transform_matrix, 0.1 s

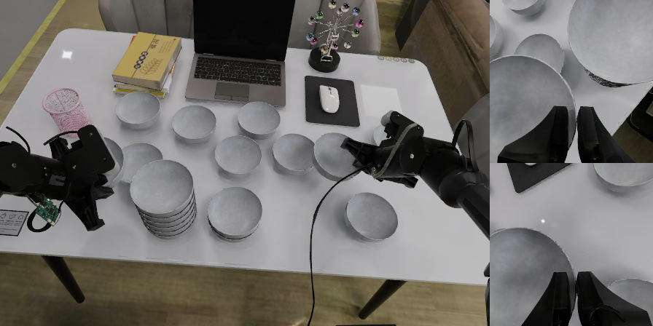R 382 -286 128, 50 5 -86, -37 -89 -26, 6. L 272 229 169, 41 -22 -89, -81 -53 -25, 8. Camera -9 1 691, 56 -5 -83, 2 -100 7
right matrix: 0.783 -0.369 0.502 0.382 -0.451 -0.891 0.049 -0.286 0.429 -0.265 -0.864 0.128; gripper: 0.006
left matrix: 0.421 -0.808 0.412 0.272 -0.817 -0.535 -0.215 0.229 0.394 -0.246 -0.886 0.169; gripper: 0.008

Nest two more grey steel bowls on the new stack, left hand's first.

right matrix: 0.842 -0.243 0.481 0.366 -0.331 -0.938 0.105 -0.243 0.425 -0.247 -0.871 0.140; gripper: 0.000
left matrix: 0.370 -0.830 0.417 0.286 -0.842 -0.489 -0.226 0.194 0.392 -0.267 -0.880 0.219; gripper: 0.000
